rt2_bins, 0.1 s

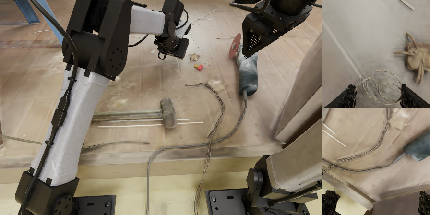R 282 -235 244, 16 12 -98, 60 -80 0, 79. L 557 -93 40, 53 -33 -78, -51 -86 1, 44. Camera -78 -10 483, 63 0 -78, -4 -100 -3

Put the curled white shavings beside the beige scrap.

0 128 128 128 128 128 128 38 128 128 123 129 130 128 255
